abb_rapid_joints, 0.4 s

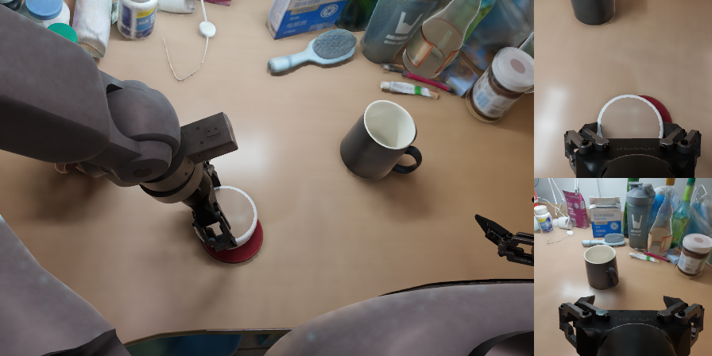R joints -121 73 70 136 21 -31 -36, 300 -334 152, 79 22 -57, 26 -96 -1, 102. L joints 152 50 -68 -111 -74 14 4, 339 31 16, 5 -52 -85, -98 -17 5, 93. Camera -3 212 828, 43 -26 -86, -10 -96 25
T_ROB_R: MoveAbsJ [-121.3,73.4,70.4,135.7,20.7,-31.3,-36.4], vmax, fine, tool0;
T_ROB_R: g_MoveTo 101.8;
T_ROB_L: MoveAbsJ [151.9,50.3,-68.3,-110.8,-74.4,14.3,3.9], vmax, fine, tool0;
T_ROB_L: g_MoveTo 93.2;

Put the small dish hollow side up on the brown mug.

T_ROB_L: MoveAbsJ [149.3,49.5,-68.2,-112.8,-75.5,15.7,4.5], vmax, fine, tool0;
T_ROB_L: g_MoveTo 80.4;
